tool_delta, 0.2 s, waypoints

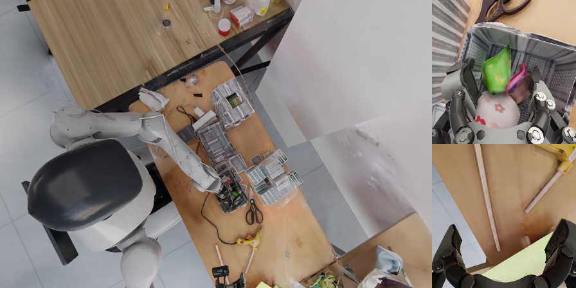R 71 1224 -473, 9 96 26, 96 -15 22, 121. L 97 1306 -122, 58 71 -40, -68 16 -72, 69. Camera 1347, 0 99 11, 100 0 0

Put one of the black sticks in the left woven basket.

R500500500500500500500 L508498489500500500501
